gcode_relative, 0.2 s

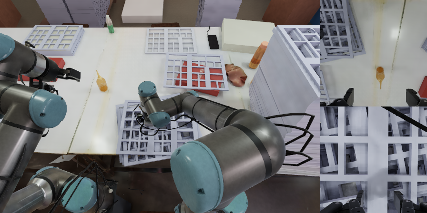R 376 40 81, 1 0 -100, -1 100 0, 54. L 377 348 442, 50 1 -87, -1 100 0, 87. Camera -81 -32 933, 56 2 -83, 2 -100 -1

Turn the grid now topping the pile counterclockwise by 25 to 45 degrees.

T1 G91 G1 X0.4 Y0.1 Z0.3 A0.0 B0.0 C0.0 S12.6
